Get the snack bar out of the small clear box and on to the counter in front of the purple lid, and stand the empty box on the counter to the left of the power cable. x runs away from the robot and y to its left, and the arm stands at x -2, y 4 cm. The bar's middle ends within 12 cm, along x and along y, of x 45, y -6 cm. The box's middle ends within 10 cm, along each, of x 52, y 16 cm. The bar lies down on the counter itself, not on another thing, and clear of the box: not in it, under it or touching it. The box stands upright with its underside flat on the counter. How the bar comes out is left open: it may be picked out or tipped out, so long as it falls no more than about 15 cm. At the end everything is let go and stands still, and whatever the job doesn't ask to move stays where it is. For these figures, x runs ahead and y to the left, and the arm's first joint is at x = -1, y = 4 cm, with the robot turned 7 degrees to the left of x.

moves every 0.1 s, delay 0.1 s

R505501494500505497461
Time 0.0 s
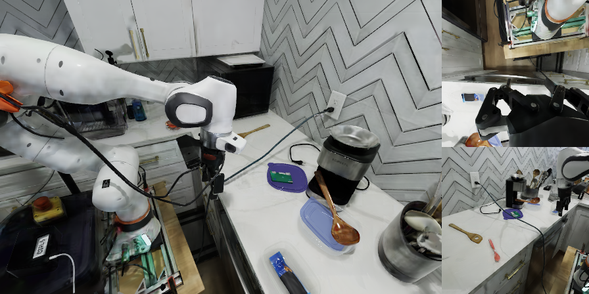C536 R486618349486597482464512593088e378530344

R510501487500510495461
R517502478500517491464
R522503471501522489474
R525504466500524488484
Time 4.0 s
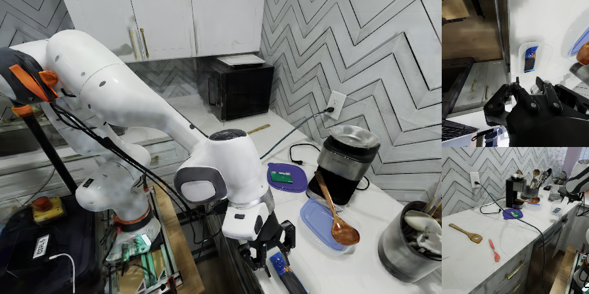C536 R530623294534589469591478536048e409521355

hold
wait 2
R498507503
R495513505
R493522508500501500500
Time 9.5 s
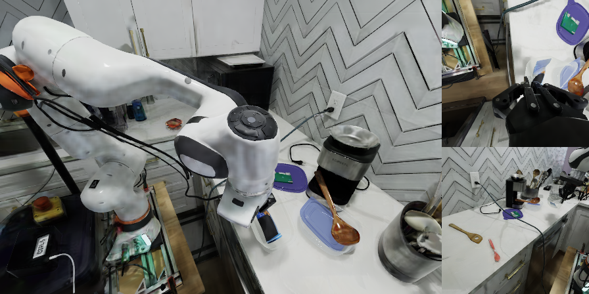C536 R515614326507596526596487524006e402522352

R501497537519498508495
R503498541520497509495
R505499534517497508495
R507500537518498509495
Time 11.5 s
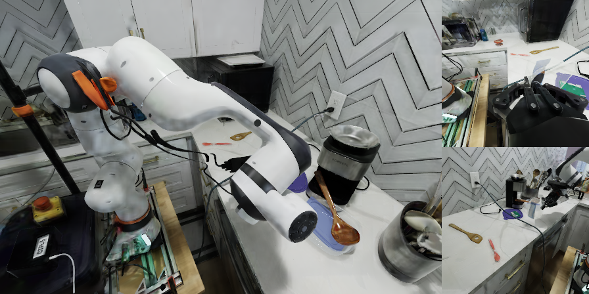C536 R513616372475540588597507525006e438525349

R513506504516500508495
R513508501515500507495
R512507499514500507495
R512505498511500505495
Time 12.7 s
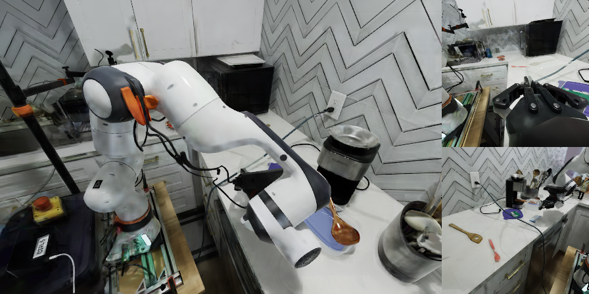C536 R516618374471518594596511527006e454532349

hold
hold
R499498500
R499498501
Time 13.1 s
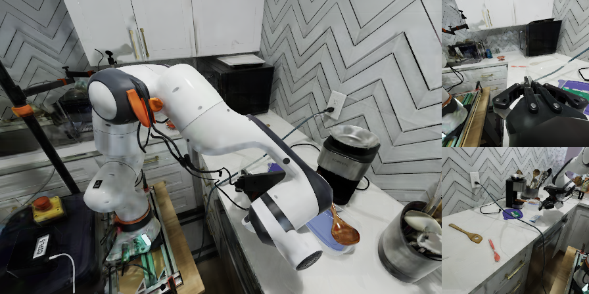C536 R517618374471518594596511527006e455532348

R499498501
R499498501
R499498501
R499498501
R499498501
R499498501
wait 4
R498501501
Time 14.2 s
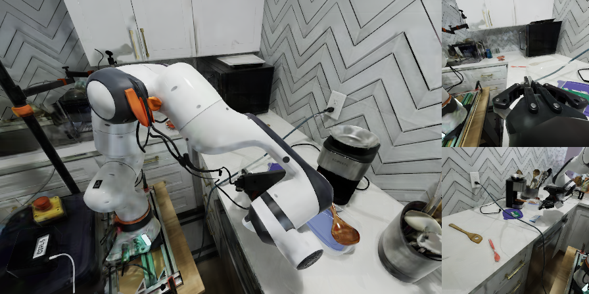C536 R516618374471518594596511527006e454532349

R498502501
R498494504495500498495
R498486507489500495495
R498479513482500492495
R496474518476499490495
R493473524474499489495
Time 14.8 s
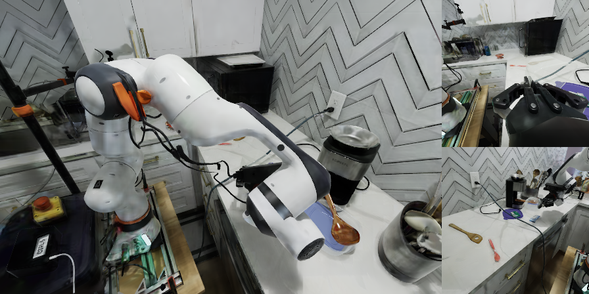C536 R517613376473528592596508526006e445528350

R492475528473499489495
R491482531473499488495
R491488533473500488495
R492493534473500488495
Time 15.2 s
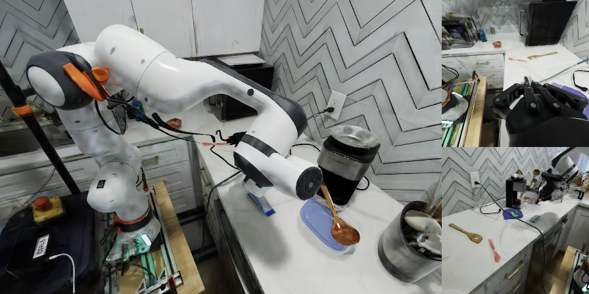C536 R516605386476553581596502527006e425522351

R493496535473500488495
R494498535474500487495
R495500536474500487495
R496503535474500487495
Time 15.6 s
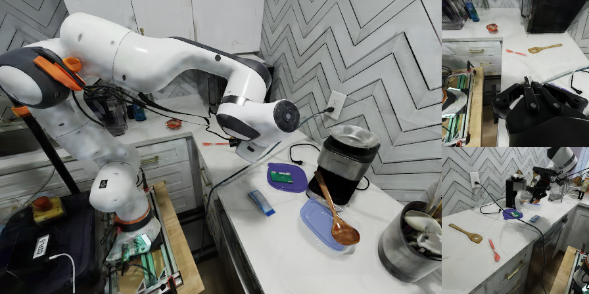C536 R514602399483574566596497529006e410521352

R497505535474500486495
R499508535475500486495
R500510535475500486495
R501513533476500485495
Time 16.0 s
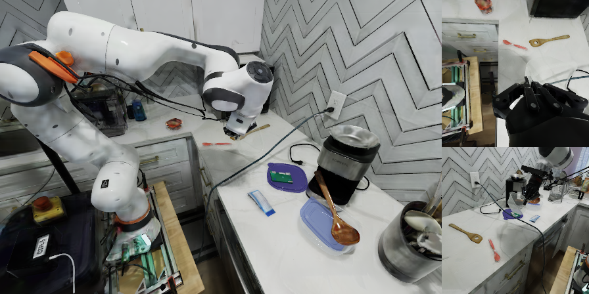C536 R511604411493589545595492531006e402522355

R502515533476500485495
R503517531476499485495
R503518531477499485495
R504520529477499485495
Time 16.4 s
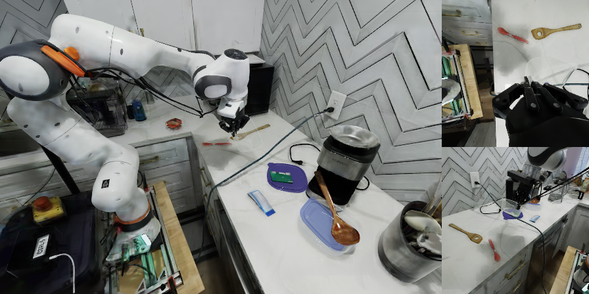C536 R510609421505597522593487534006e398522358

R506522528478498485495
R508527525478498485495
R511530524478498486495
R512534521478498486495
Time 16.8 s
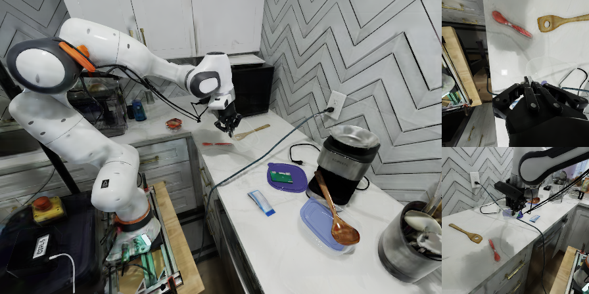C536 R507617428520598498590483539006e399523363

R512536521479498486495
R512536519482497487495
R512534518484497488495
R513522516491497492495
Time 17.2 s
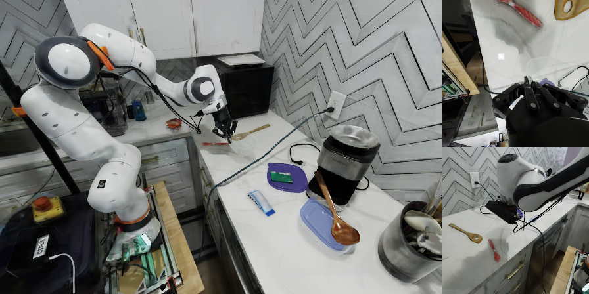C536 R507628430533591475588480544006e404523369

R513519516496497496495
R513516515
R513510515502498499495
R512511516502498499495
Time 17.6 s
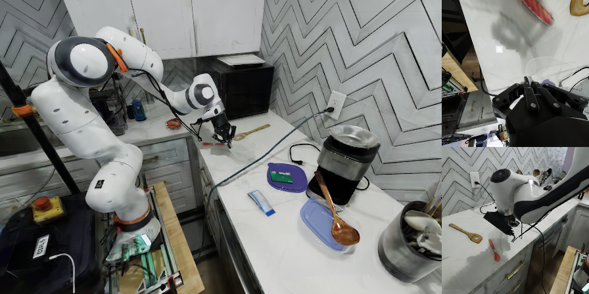C536 R508634430536589470587480545006e410522372

R511511516502497499495
R510511516502497499495
R509510516503497499495
R509509515503497499495
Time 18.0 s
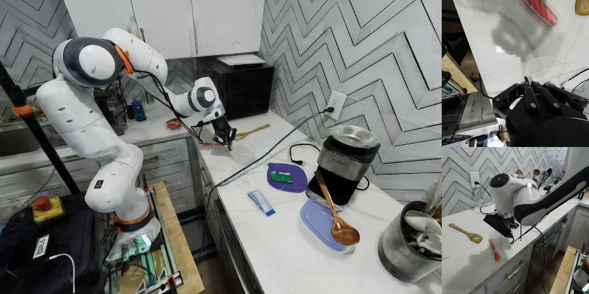C536 R508638431536588470587480545006e413522372

R509509514503497499495
R509510514502497499495
R508510513502497499495
R508508513503497500495
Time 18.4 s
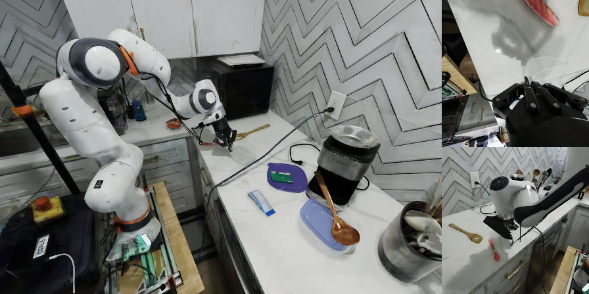C536 R509640431536588470587480545006e415522372

R507505514503497500495
R508502513503497499495
R507501513502497499495
R507501513502497499495
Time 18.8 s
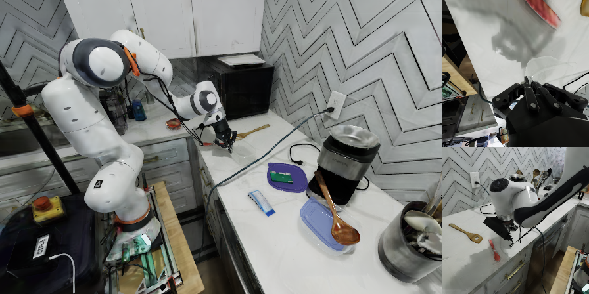C536 R509641431535589470587480544006e417523373

R507501513502497499495
R506501511502497499495
R505500509
R504500506
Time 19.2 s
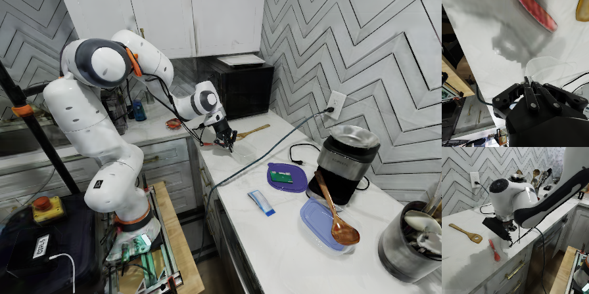C536 R510641433537589473586478546006e418523373

R502500503
hold
hold
hold
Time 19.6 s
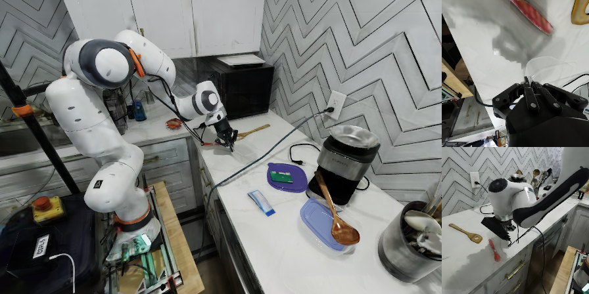C536 R511641435537589474586478547006e419523373

hold
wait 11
R499499498500500500540
R499499499500500500540
R499498499500500500540
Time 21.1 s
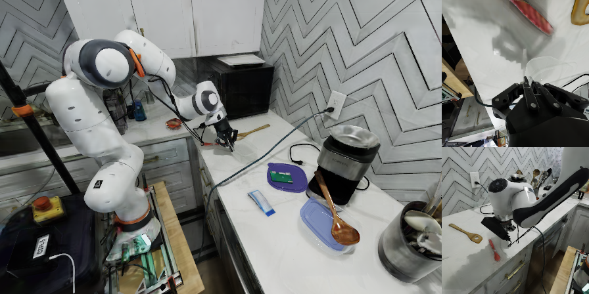C536 R510642434537589473586478547017e419523373

R499497499500500500531
R498492501500500500522
R497488502500500500512
R493479504
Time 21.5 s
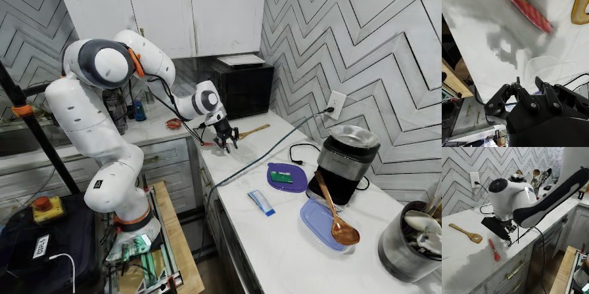C536 R511641434538589473585477547049e418523373

R490471506
R486464508
R484459508
R485460508499499503500
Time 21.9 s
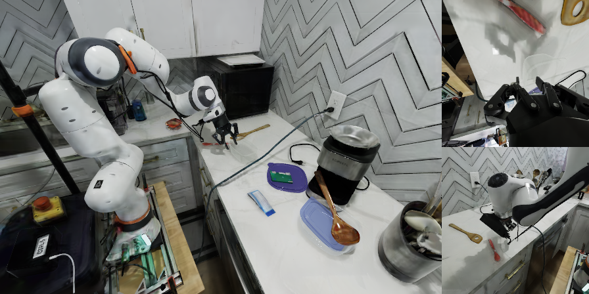C536 R509633436540588474585475546048e412523372

R486462507499499503500
R487470505500499504500
R489476505500499505500
R491485503500499505500
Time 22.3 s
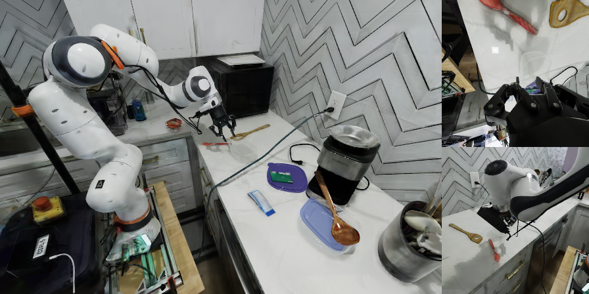C536 R507624438541587473585474546048e406523372

R492491503500499505500
R493495502500499505500
R493496502500499506500
R493496502500499506500
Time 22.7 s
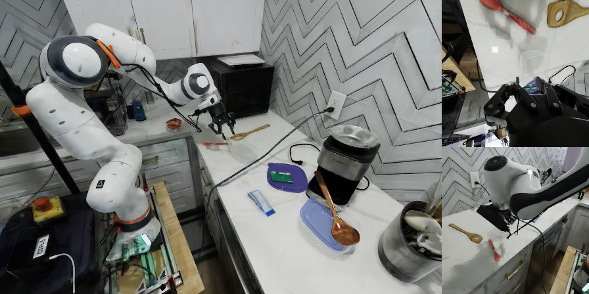C536 R506623438541587473585474546048e404523371

R493496503500499506500
R495496503501500504500
R497498503
R498500501
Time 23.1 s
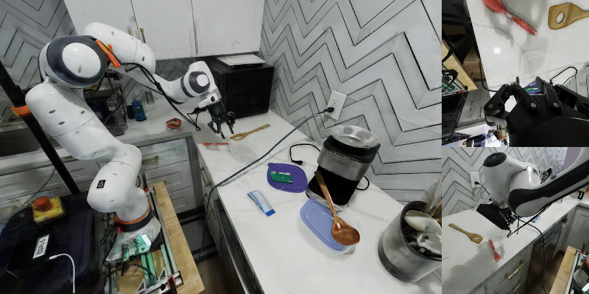C536 R505621438538589473586477546048e404523371

hold
hold
hold
hold
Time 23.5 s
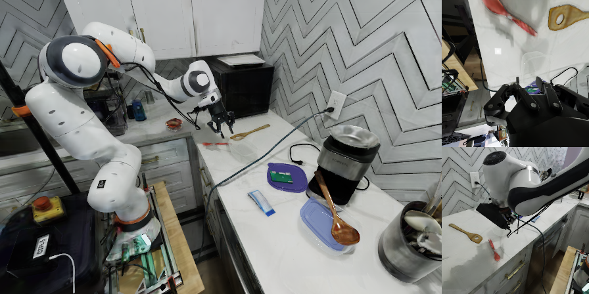C536 R505621438537589473586478546048e404523371

hold
hold
hold
hold
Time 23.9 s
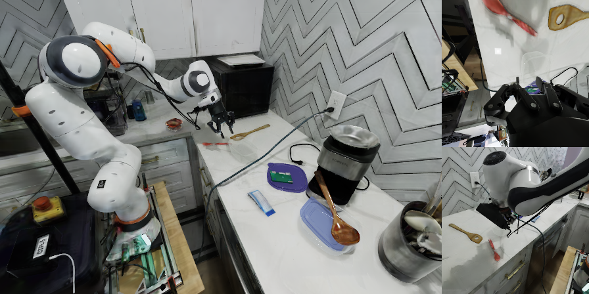C536 R505621438537589473586478546048e404523371

hold
hold
hold
hold
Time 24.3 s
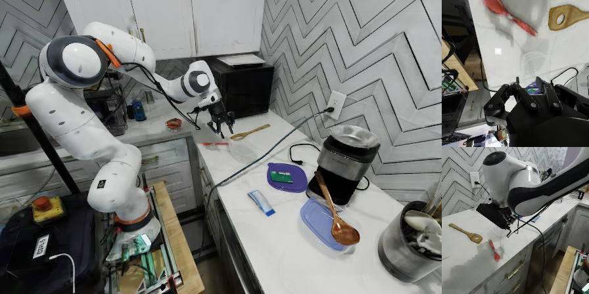C536 R505622438537589473586478546048e405523371

hold
hold
hold
hold
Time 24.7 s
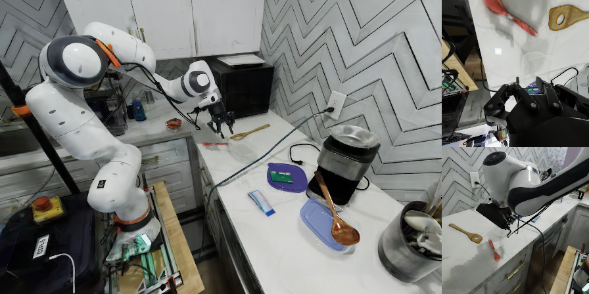C536 R505622438537589473586478546048e405523371

done
